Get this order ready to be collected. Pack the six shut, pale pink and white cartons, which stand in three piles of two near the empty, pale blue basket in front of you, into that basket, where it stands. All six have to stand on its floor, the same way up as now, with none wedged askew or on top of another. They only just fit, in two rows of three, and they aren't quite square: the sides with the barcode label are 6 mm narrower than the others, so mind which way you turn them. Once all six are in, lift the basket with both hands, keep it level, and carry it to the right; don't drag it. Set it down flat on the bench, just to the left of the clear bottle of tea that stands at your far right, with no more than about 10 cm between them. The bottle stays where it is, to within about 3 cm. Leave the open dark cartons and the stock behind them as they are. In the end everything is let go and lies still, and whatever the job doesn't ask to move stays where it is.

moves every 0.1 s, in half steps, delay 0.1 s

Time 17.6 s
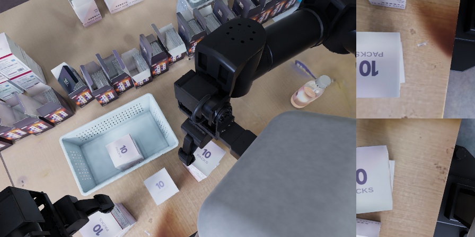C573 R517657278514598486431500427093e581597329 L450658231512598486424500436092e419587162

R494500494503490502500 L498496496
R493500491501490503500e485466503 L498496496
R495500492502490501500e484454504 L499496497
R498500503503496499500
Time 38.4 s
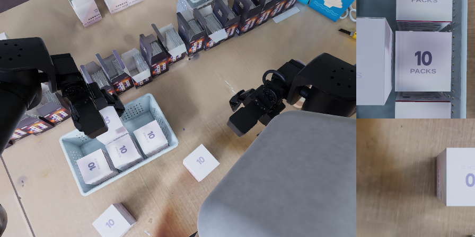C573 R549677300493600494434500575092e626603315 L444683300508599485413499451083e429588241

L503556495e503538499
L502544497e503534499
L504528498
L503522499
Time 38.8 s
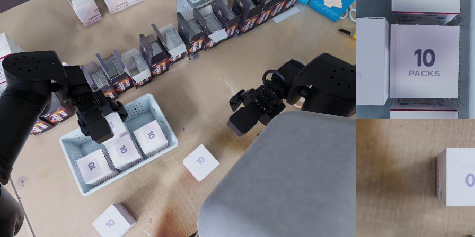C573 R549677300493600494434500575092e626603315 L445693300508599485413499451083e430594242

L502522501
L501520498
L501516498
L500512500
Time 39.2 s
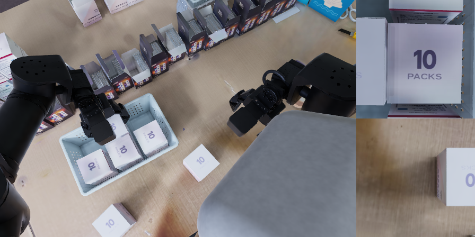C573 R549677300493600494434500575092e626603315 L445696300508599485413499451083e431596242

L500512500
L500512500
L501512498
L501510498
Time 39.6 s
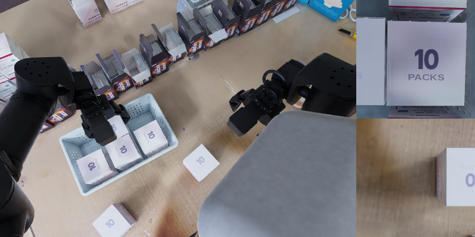C573 R549677300493600494434500575092e626603315 L445698300508599485413499451083e432597243

L500506500
hold
hold
hold
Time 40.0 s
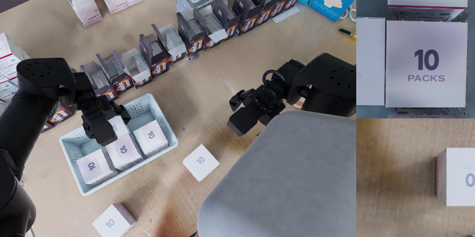C573 R549677300493600494434500575092e626603315 L445699300508599485413499451083e432598243

L498502499500498500514
L498502499500500500510
L498500499500500500508
hold
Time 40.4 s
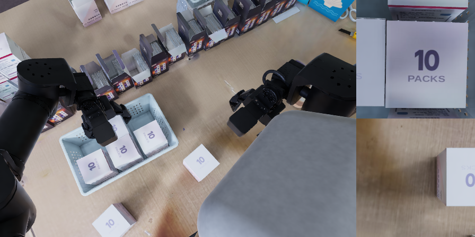C573 R549677300493600494434500575092e626603315 L445699300508599485413500451092e432598243

hold
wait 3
R498500499 L501484498
R498502496 L500468500
R494502494497500501500 L497448501502486501500
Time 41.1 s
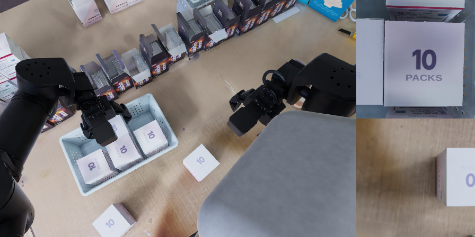C573 R549677299493600494435500576092e626603315 L445696299508598485413499451092e430596241

R491500495496500502500 L498438499502472501500
R489502496497500505500 L498440487500466500500
R486506492496500507500 L501448482500462500500
R486508489494500506500 L501460470501462498500
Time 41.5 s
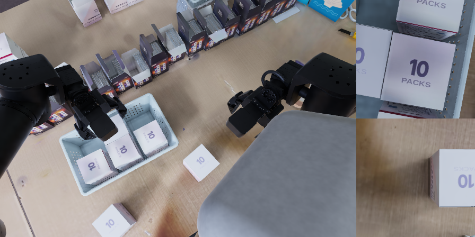C573 R547678298490599491434500575092e627604314 L445685298511599487428499431092e423591232

R484506488493500508500 L502466464501462498500e461492424
R479506485492502509500 L502476453500462500500e464498419
R479508485492502509500 L509484450501462498500
R475510483492500509500 L509494438501462498500
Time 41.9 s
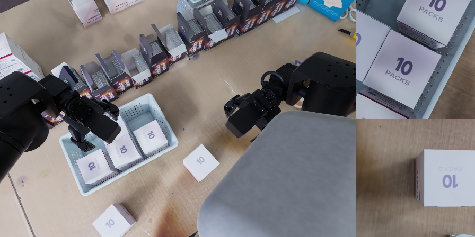C573 R543679294484598486434500575092e628607312 L445680289514599491450499413092e416589217

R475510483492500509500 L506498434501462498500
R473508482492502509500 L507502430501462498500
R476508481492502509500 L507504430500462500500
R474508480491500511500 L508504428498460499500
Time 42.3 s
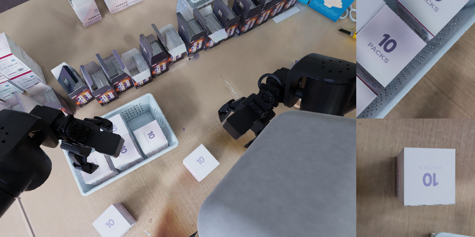C573 R537681290476595480434500575092e629610309 L446681275516599496481500402092e413589198

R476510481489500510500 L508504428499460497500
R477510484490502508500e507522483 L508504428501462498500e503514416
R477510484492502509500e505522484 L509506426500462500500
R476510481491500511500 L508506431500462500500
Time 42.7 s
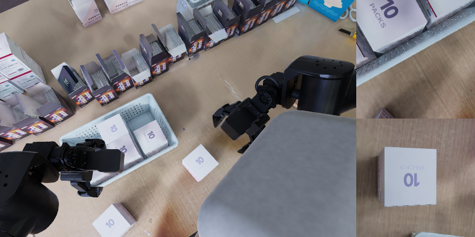C573 R533682286471592475434500575092e630613307 L447681262516599501506500400092e413590184

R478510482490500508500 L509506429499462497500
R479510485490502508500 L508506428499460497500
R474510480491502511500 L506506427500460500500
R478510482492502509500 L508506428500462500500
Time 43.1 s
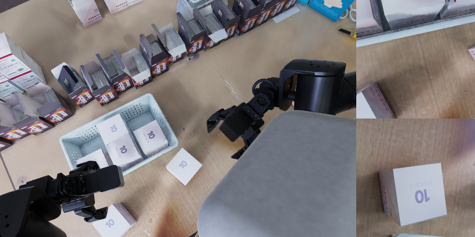C573 R527684282463587468434500575092e631616305 L447683247516599507537501407092e417590169

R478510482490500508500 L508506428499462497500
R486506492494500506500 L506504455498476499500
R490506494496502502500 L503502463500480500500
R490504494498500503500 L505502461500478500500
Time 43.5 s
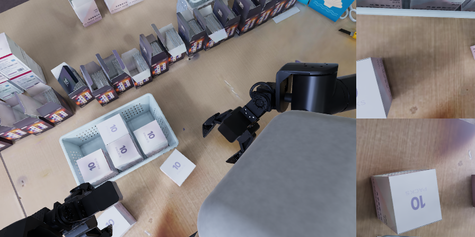C573 R525685280460585465434500575092e632617304 L448683239515598510552501415092e421589160

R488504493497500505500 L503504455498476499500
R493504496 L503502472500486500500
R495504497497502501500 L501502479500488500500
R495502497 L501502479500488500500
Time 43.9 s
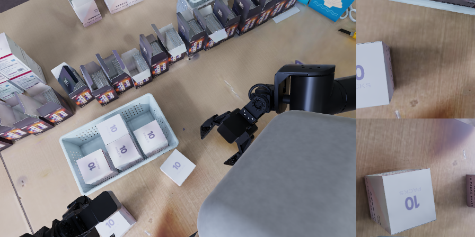C573 R523686279458583464434500575092e632618303 L449684232514598511563500422092e424589154

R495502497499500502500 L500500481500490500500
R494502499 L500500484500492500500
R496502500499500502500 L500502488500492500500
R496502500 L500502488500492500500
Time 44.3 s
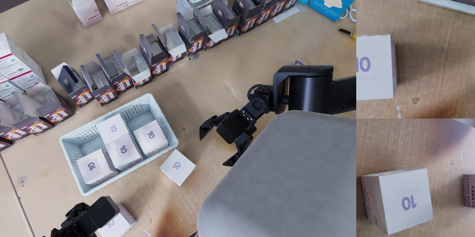C573 R522686278458583463434500575092e631619303 L449684229513598512568500427092e426588150

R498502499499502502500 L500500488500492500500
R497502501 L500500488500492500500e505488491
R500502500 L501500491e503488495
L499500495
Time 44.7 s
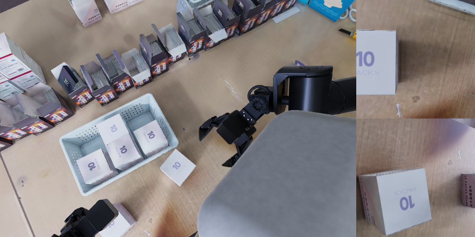C573 R522686278457582463434500576092e632619302 L449684227513598512571500430092e427587149

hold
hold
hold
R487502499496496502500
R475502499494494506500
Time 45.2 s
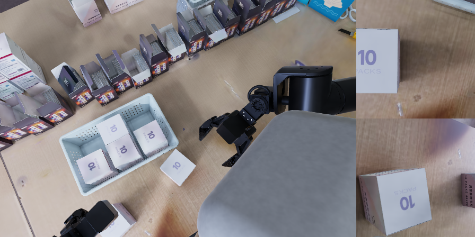C573 R520686277456581460433500574092e630621303 L449684226513598512571500430092e427587148

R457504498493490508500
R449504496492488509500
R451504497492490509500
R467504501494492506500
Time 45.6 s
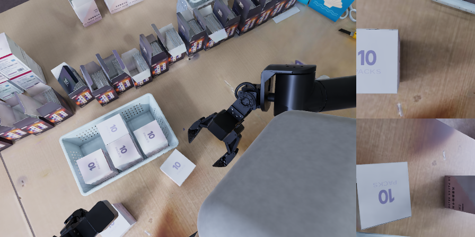C573 R512687276455576453428500569092e625626303 L449684226513598512571500430092e427587148

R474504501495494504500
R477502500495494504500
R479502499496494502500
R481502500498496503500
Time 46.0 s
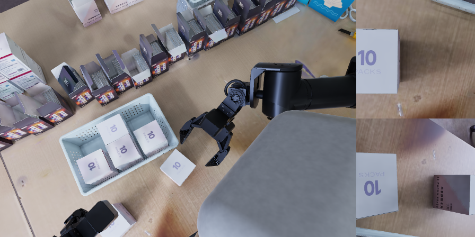C573 R508687276455573449425501566092e621628304 L449684226513598512571500430092e427587148

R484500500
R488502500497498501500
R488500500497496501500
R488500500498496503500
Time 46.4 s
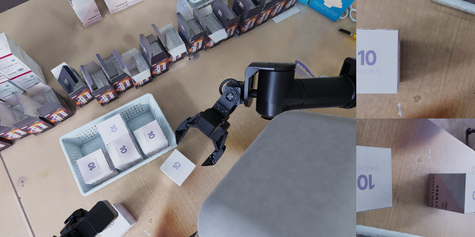C573 R505687275455571446424500565092e618630304 L449684226513598512571500430092e427587148

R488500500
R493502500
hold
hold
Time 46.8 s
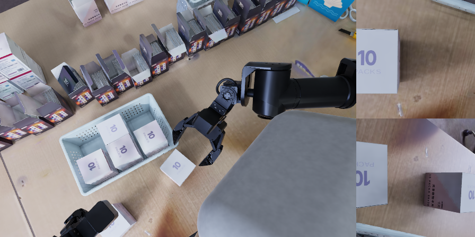C573 R503687275454571446423500564092e617631304 L449684226512598512571500430092e427587149

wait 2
R496506495 L502510501
R492514490502498497500 L502520501
R483528478505498496500 L509544501
R474536469506498494500 L512562500
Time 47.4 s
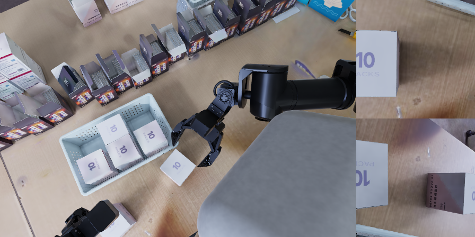C573 R501692273457573448423500564092e613634304 L449690228511598514571502430092e425588151

R476536465 L513560498
R478532471 L511552497
R487526483 L507538500
R490520485 L508530498
